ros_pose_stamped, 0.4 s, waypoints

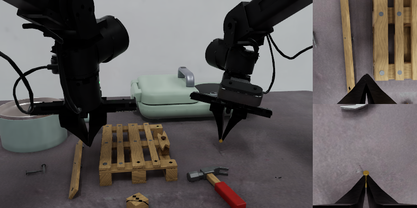R 364 -168 45, 1 16 -99, 44 89 15, 1. L 280 112 89, 34 -1 -94, -1 -100 0, 0. Camera -227 59 315, 94 -13 -30, -13 -99 0
right_pose: {position: {x: 0.3638, y: -0.1684, z: 0.0446}, orientation: {x: -0.226, y: -0.971, z: -0.080, w: 0.015}}
right_gripper: {position: 0.0015}
left_pose: {position: {x: 0.2799, y: 0.1122, z: 0.0887}, orientation: {x: 0.985, y: -0.005, z: 0.172, w: 0.003}}
left_gripper: {position: 0.0000}

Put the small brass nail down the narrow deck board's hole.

right_pose: {position: {x: 0.3399, y: -0.1249, z: 0.0562}, orientation: {x: -0.357, y: -0.900, z: -0.200, w: 0.152}}
right_gripper: {position: 0.0000}
left_pose: {position: {x: 0.2799, y: 0.1122, z: 0.0886}, orientation: {x: 0.985, y: -0.005, z: 0.173, w: 0.002}}
